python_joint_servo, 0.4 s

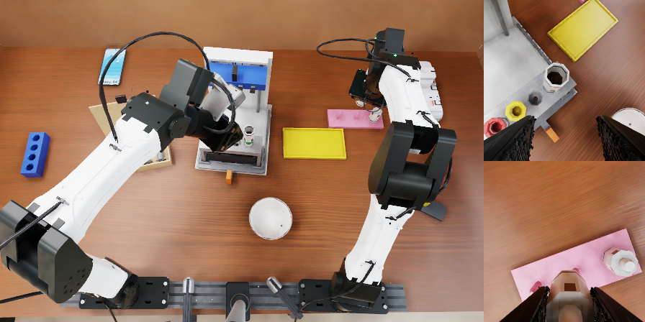R joints -8 124 104 -47 3 12, 502 -343 116, 38 -12 -92, -37 -93 -3, 25. L joints -30 90 80 -46 19 7, 325 10 233, 31 -53 -79, -70 -69 19, 42. Camera -44 -21 886, 41 1 -91, 1 -100 0
right.servo_j([-0.141, 2.160, 1.812, -0.826, 0.057, 0.210])
right.gripper.move(0.025)
left.servo_j([-0.519, 1.573, 1.389, -0.800, 0.328, 0.129])
left.gripper.move(0.042)

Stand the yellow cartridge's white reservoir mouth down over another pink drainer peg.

right.servo_j([-0.144, 2.195, 1.774, -0.786, 0.080, 0.218])
right.gripper.move(0.000)
left.servo_j([-0.603, 1.675, 1.387, -0.687, 0.170, 0.230])
left.gripper.move(0.040)
